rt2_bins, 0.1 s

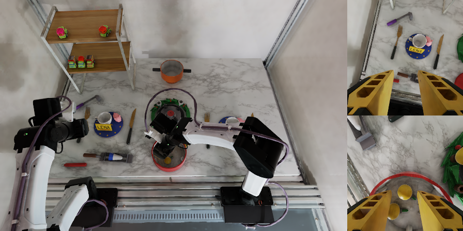R 191 33 52, 7 35 -93, 87 -47 -11, 45. L 219 343 198, 53 10 -84, 18 -98 0, 41. Camera -109 -6 850, 50 -1 -86, -1 -100 1

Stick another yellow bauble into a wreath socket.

0 128 128 129 129 128 128 131 128 128 128 128 128 128 140
